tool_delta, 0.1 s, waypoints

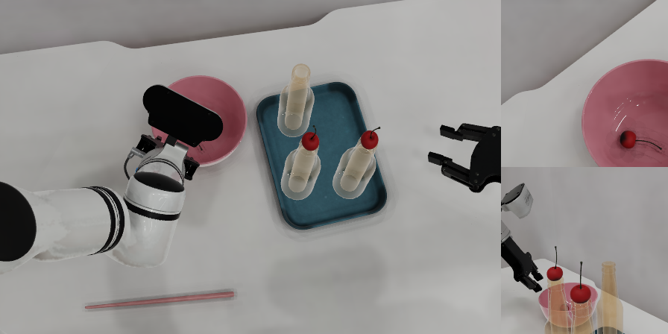R 259 839 306, -85 31 44, 46 0 89, 35. L -119 918 329, -7 86 51, 87 30 -39, 34. Camera 1033, 0 95 31, 100 0 0

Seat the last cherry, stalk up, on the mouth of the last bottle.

R500500500499500501499 L507500505499500500494
